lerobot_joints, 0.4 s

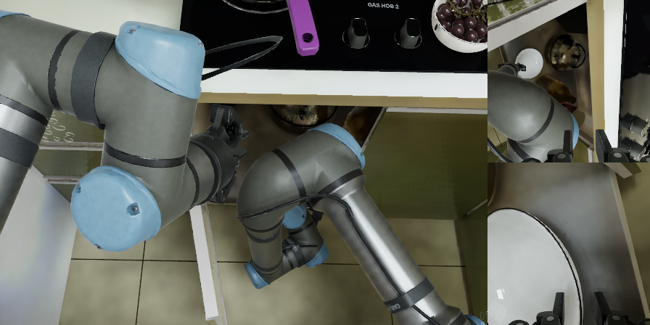R joints -58 -176 -105 36 66 132, 590 -182 -669, 53 -15 -84, -80 23 -55, 30. L joints -106 -82 -88 121 -81 82, 364 -14 92, 61 -31 -73, 75 -7 66, 24. Camera 61 -30 694, 41 1 -91, 3 -100 0
{"right_j1.pos": -57.9, "right_j2.pos": -175.7, "right_j3.pos": -104.9, "right_j4.pos": 35.9, "right_j5.pos": 66.2, "right_j6.pos": 131.8, "right_grip.pos": 34, "left_j1.pos": -105.9, "left_j2.pos": -82.1, "left_j3.pos": -87.6, "left_j4.pos": 121.3, "left_j5.pos": -80.8, "left_j6.pos": 82.2, "left_grip.pos": 27}

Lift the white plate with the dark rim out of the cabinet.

{"right_j1.pos": -57.9, "right_j2.pos": -175.7, "right_j3.pos": -104.8, "right_j4.pos": 35.9, "right_j5.pos": 66.2, "right_j6.pos": 131.8, "right_grip.pos": 0, "left_j1.pos": -105.8, "left_j2.pos": -82.2, "left_j3.pos": -87.5, "left_j4.pos": 121.3, "left_j5.pos": -80.9, "left_j6.pos": 82.3, "left_grip.pos": 27}
